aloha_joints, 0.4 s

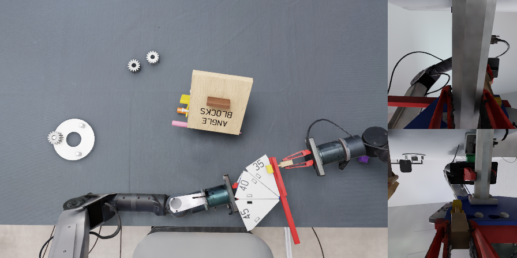R joints 5 111 -79 71 -63 61, 276 -256 147, -23 95 -19, -97 -24 0, 14. L joints 22 161 -67 141 17 105, 208 -165 103, 24 -97 0, 97 24 0, 24. Camera 279 0 995, 11 1 -99, -2 -100 -1
[0.388, 2.815, -1.171, 2.462, 0.288, 1.825, 0.24, 0.079, 1.944, -1.378, 1.240, -1.091, 1.058, 0.14]

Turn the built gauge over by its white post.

[0.388, 2.815, -1.171, 2.462, 0.288, 1.825, 0.00, 0.076, 1.955, -1.379, 1.240, -1.094, 1.057, 0.00]
